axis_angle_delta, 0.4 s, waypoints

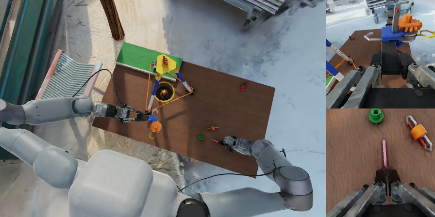R 341 -360 166, 5 50 -87, 100 -7 2, 3. L 308 71 408, 18 -93 -31, -98 -15 -14, 24. Camera 115 -83 1541, 23 7 -97, 30 -95 0

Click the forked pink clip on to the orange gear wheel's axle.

right position: -0.5 0.7 3.7; rotation: 0.12 -0.99 -0.11 0.6; gripper: 0.0
left position: 0.0 -0.1 0.0; rotation: 0.71 -0.52 0.48 0.1; gripper: 0.0
